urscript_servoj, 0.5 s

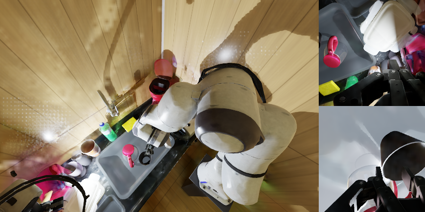R joints 22 17 0 -149 92 157 -118, 379 -109 98, 9 45 -89, -76 60 23, 36. L joints -10 -40 9 -155 2 126 21, 382 263 405, 19 -9 -98, 43 90 0, 0. Camera 150 0 921, 43 -43 -79, -71 -70 0
servoj([0.3764, 0.2904, -0.0081, -2.5976, 1.6064, 2.7379, -2.0609]) # right
rq_move(151) # right
servoj([-0.1704, -0.7040, 0.1548, -2.6997, 0.0319, 2.2035, 0.3612]) # left
rq_move(255) # left

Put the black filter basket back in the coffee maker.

servoj([0.3703, 0.3961, -0.0047, -2.5275, 1.6601, 2.7379, -2.1237]) # right
rq_move(152) # right
rq_move(254) # left
